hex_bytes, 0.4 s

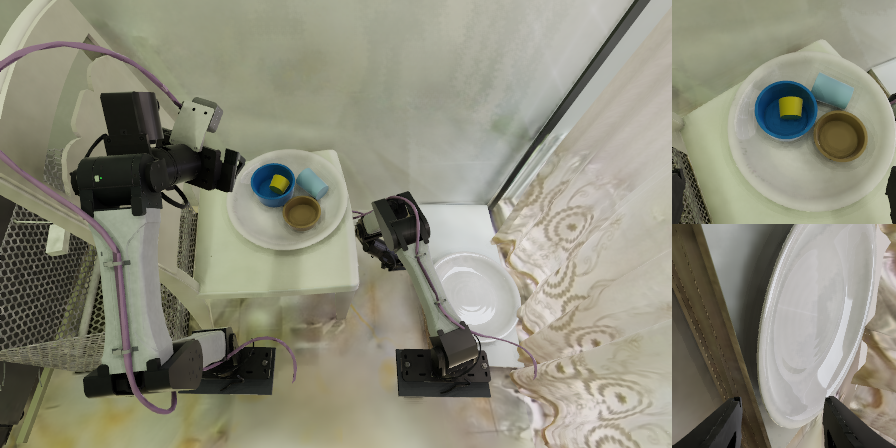R 273 1099 470, 79 60 -11, 60 -80 -8, 36. L -200 509 425, 27 65 71, 93 0 -36, 90. Camera 1257, 2 87 49, 100 -2 0

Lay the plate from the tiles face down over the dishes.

85865C9087D179F87E9D2800800800800800800000
